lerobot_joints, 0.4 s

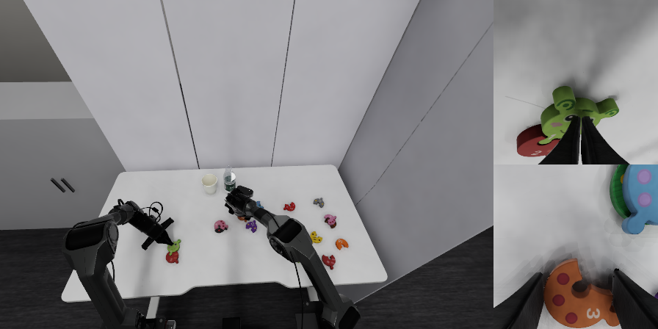R joints 40 140 -112 -17 63 72, 429 -33 14, 28 -13 -95, -45 -89 -1, 50. L joints 13 117 -65 -31 65 -9, 303 270 27, -19 -51 -84, 67 -69 27, 0. Camera -81 -15 880, 69 -4 -72, -5 -100 1
{"right_j1.pos": 39.8, "right_j2.pos": 140.0, "right_j3.pos": -112.0, "right_j4.pos": -16.7, "right_j5.pos": 63.3, "right_j6.pos": 71.7, "right_grip.pos": 51, "left_j1.pos": 13.1, "left_j2.pos": 117.1, "left_j3.pos": -64.7, "left_j4.pos": -30.7, "left_j5.pos": 64.7, "left_j6.pos": -9.0, "left_grip.pos": 0}

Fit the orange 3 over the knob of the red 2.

{"right_j1.pos": 39.8, "right_j2.pos": 140.0, "right_j3.pos": -112.0, "right_j4.pos": -16.7, "right_j5.pos": 63.3, "right_j6.pos": 71.7, "right_grip.pos": 39, "left_j1.pos": 12.8, "left_j2.pos": 117.6, "left_j3.pos": -64.6, "left_j4.pos": -30.4, "left_j5.pos": 64.2, "left_j6.pos": -9.2, "left_grip.pos": 0}
